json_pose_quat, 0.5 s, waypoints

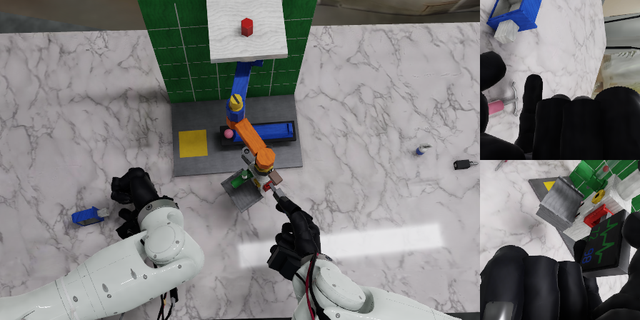R 355 -104 195, 93 37 5, -5 0 100, 41, tips -23 -128 201, -10 -177 195, -30 -137 94, -13 -136 82, 2 -128 80. L 396 228 72, -20 65 -73, 96 29 0, 29, tips -34 148 186, -23 175 182, -29 139 86, -18 136 76, 1 130 70. Camera 165 -24 1124, 29 0 -96, -2 -100 0
{"right": {"position": [0.355, -0.104, 0.195], "rotation": [0.412, 0.380, 0.575, 0.596], "gripper": 0.041, "thumb": [-0.023, -0.128, 0.201], "index": [-0.010, -0.177, 0.195], "middle": [-0.030, -0.137, 0.094], "ring": [-0.013, -0.136, 0.082], "little": [0.002, -0.128, 0.080]}, "left": {"position": [0.396, 0.228, 0.072], "rotation": [0.295, -0.554, -0.747, -0.218], "gripper": 0.029, "thumb": [-0.034, 0.148, 0.186], "index": [-0.023, 0.175, 0.182], "middle": [-0.029, 0.139, 0.086], "ring": [-0.018, 0.136, 0.076], "little": [0.001, 0.130, 0.070]}}

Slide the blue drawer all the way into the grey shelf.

{"right": {"position": [0.352, -0.101, 0.193], "rotation": [0.417, 0.390, 0.572, 0.589], "gripper": 0.000, "index": [-0.010, -0.177, 0.196]}, "left": {"position": [0.395, 0.235, 0.066], "rotation": [0.316, -0.544, -0.743, -0.230], "gripper": 0.033, "thumb": [-0.033, 0.149, 0.186]}}
